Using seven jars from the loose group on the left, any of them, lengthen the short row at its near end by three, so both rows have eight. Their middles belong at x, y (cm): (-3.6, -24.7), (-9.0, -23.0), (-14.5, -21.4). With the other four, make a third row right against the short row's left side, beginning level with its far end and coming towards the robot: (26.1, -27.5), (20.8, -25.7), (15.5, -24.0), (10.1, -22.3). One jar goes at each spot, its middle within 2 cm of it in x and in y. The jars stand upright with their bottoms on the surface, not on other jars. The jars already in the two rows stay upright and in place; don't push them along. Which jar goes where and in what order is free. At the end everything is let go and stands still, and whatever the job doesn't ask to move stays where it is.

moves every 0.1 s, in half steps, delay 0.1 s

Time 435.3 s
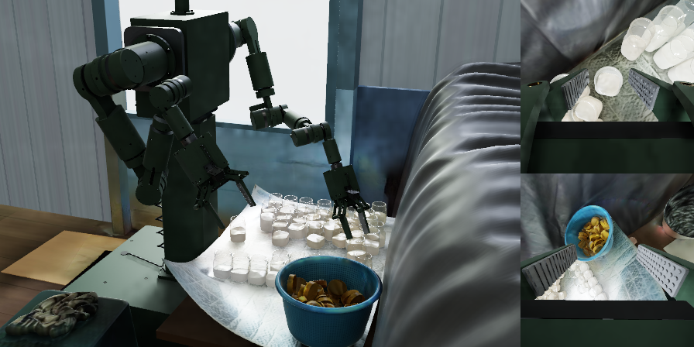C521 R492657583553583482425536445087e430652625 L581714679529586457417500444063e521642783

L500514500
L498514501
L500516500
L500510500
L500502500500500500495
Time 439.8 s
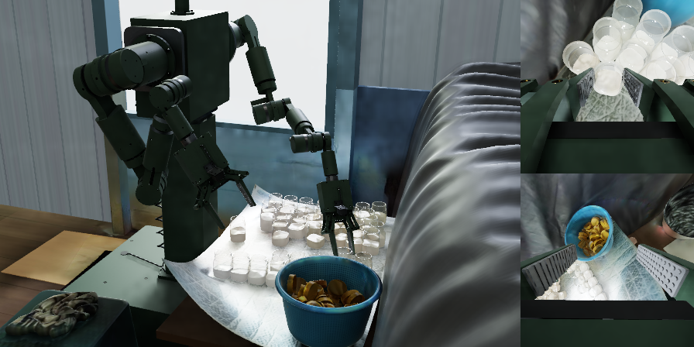C521 R492657583553583482425536445087e430652625 L566717655514586450404500473044e523632766

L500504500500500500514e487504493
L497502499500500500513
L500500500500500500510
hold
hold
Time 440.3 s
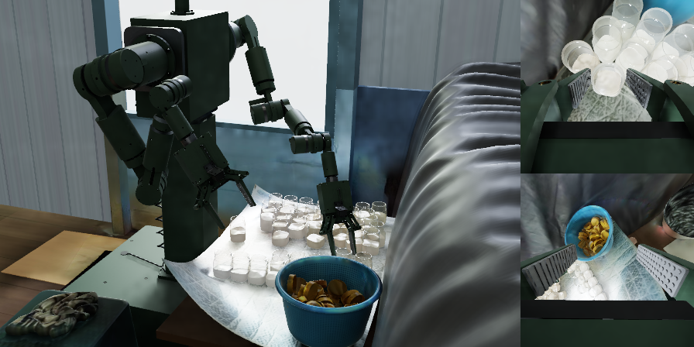C521 R492657583553583482425536445087e430652625 L566718654514585450404500473055e522632766

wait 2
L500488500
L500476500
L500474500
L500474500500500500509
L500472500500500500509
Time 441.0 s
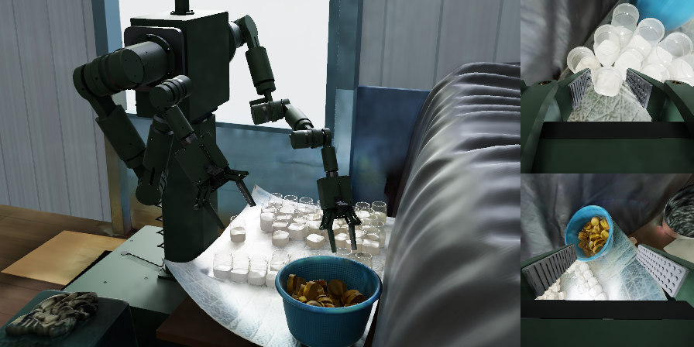C521 R492657583553583482425536445087e430652625 L566713655514586450404500473056e522633766

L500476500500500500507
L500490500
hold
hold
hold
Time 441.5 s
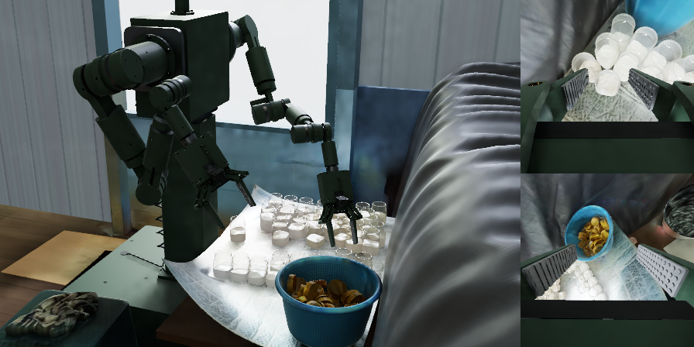C521 R492657583553583482425536445087e430652625 L566710655514586450404500473063e523633768

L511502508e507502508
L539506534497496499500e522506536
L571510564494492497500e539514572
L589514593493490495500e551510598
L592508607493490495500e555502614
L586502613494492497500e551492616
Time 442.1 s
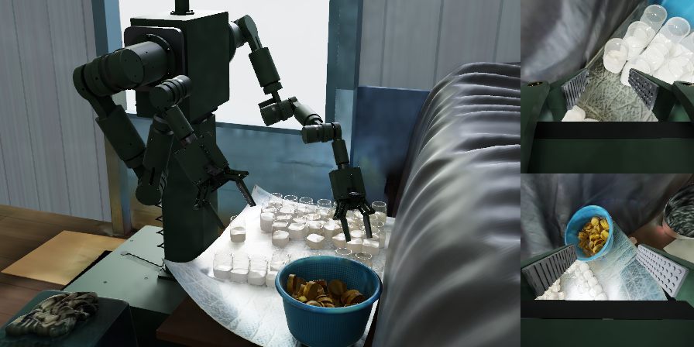C521 R492657583553583482425536445087e430652625 L582711670519582446406500467063e531634783

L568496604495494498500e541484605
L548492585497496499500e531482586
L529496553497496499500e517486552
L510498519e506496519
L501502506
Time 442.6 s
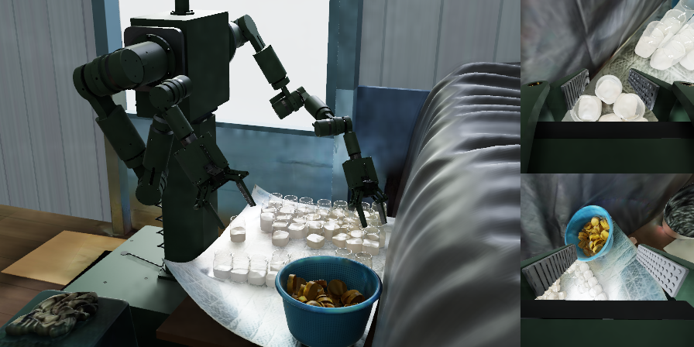C521 R492657583553583482425536445087e430652625 L595710690523579444407500463063e540631806

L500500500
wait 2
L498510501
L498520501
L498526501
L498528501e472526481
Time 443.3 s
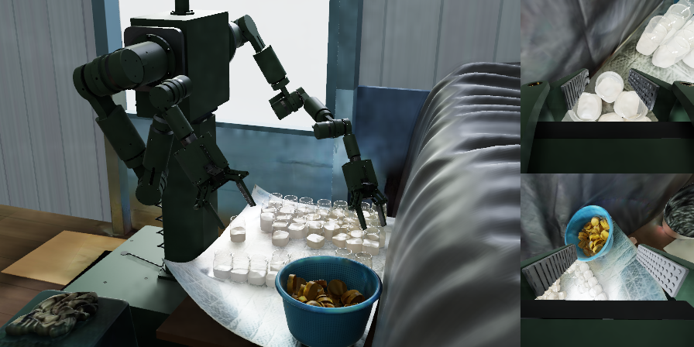C521 R492657583553583482425536445087e430652625 L595713691523579444407500462063e539632806

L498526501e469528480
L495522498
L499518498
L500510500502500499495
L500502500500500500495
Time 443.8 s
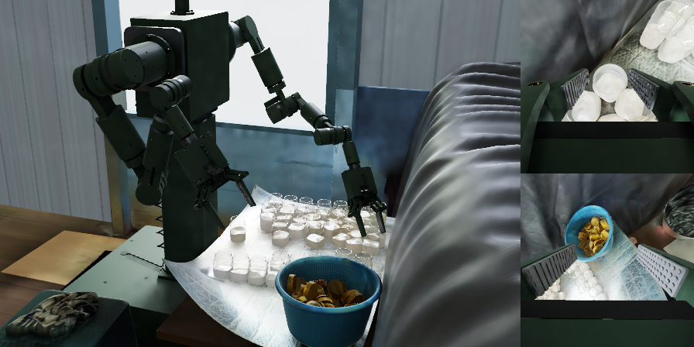C521 R492657583553583482425536445087e430652625 L595719691523580444407500462063e535636803

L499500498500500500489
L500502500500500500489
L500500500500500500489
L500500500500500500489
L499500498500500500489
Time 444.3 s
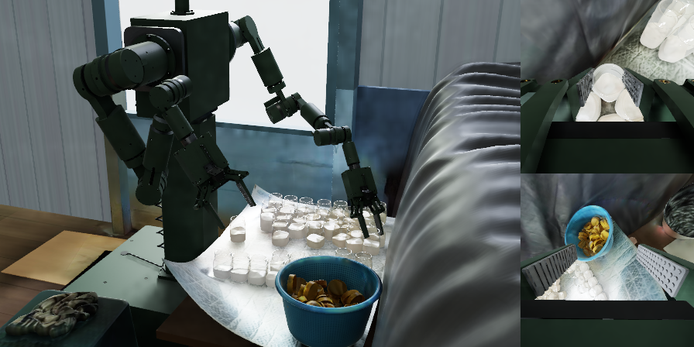C521 R492657583553583482425536445087e430652625 L595719691523580444407500462045e535636803

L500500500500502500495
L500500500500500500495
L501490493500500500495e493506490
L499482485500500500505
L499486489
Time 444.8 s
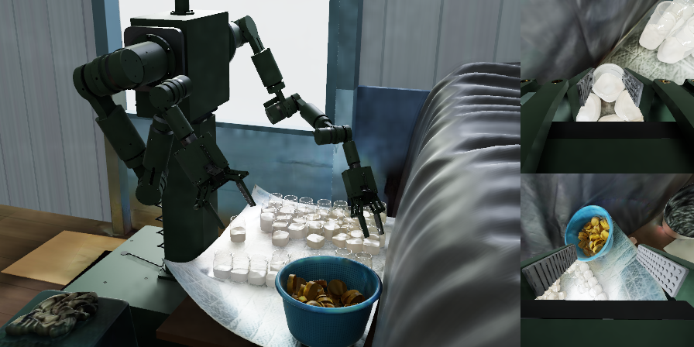C521 R492657583553583482425536445087e430652625 L595717690523580444407500463044e534636801

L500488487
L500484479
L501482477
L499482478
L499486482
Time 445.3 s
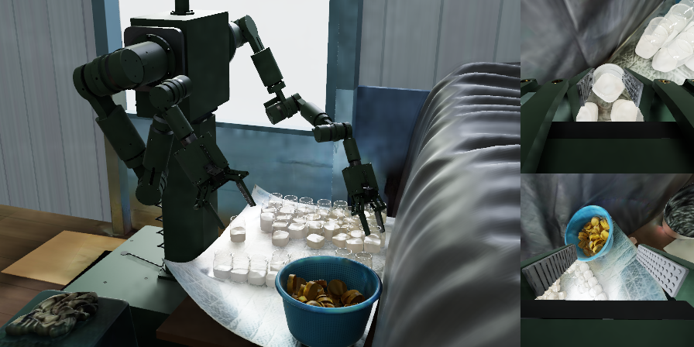C521 R492657583553583482425536445087e430652625 L595714685523580444407500462044e535636798

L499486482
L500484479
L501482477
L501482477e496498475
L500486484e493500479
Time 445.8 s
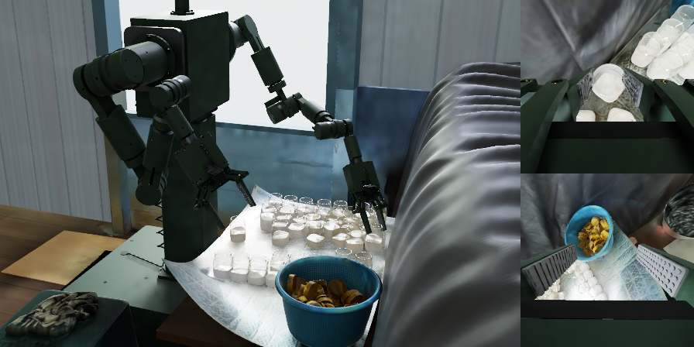C521 R492657583553583482425536445087e430652625 L595710681523580444407500462044e536634794

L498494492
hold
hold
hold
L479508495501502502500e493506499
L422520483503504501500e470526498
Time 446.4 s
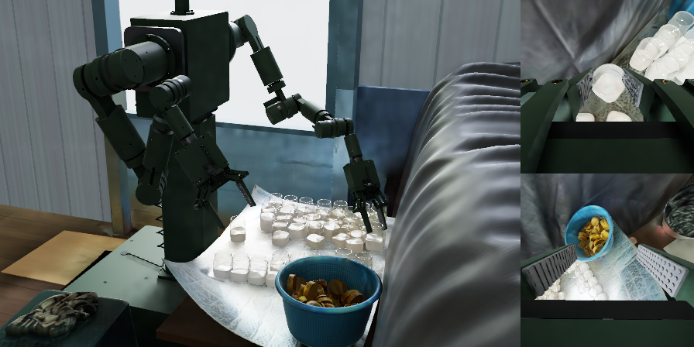C521 R492657583553583482425536445087e430652625 L594709678523580444407500463044e533635791

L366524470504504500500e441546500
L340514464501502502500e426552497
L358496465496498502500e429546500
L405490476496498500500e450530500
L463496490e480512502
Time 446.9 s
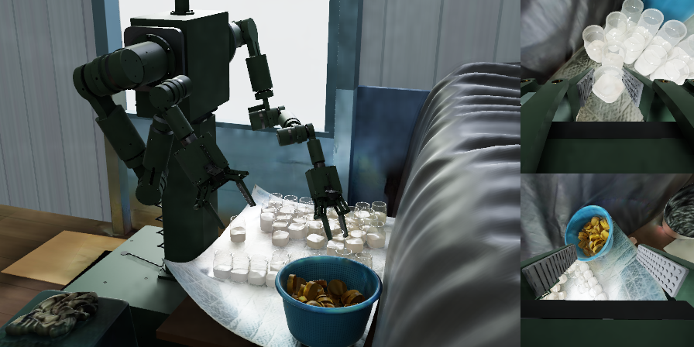C521 R492657583553583482425536445087e430652625 L561711671522580445407500463044e520645791

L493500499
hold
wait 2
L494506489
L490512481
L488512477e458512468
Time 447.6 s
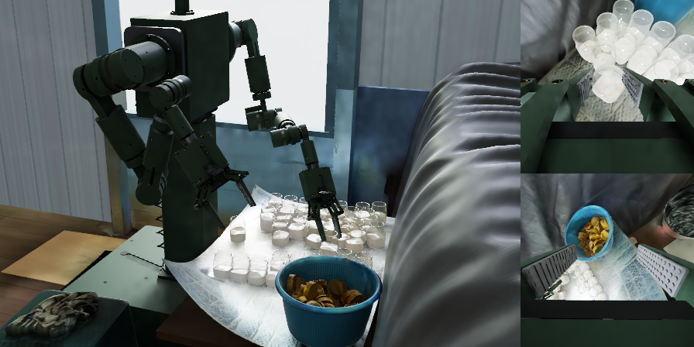C521 R492657583553583482425536445087e430652625 L558711669522580444407500463044e516646790

L489510479e450512466
L483512477
L486512478
L489512479
L490510482e468502474
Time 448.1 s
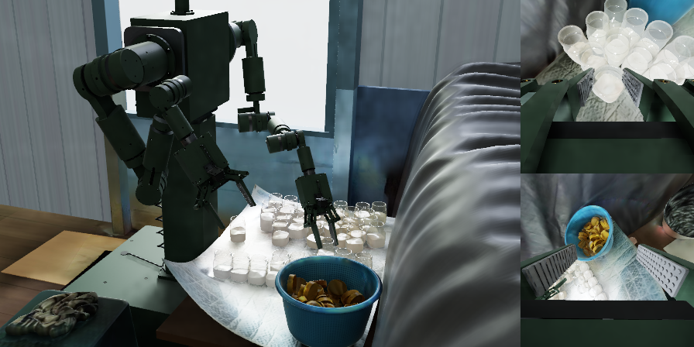C521 R492657583553583482425536445087e430652625 L555715663522580444407500463044e509648783

L492510486e464504476
L490514485
L495508491
L499506498
L500506500e483502493
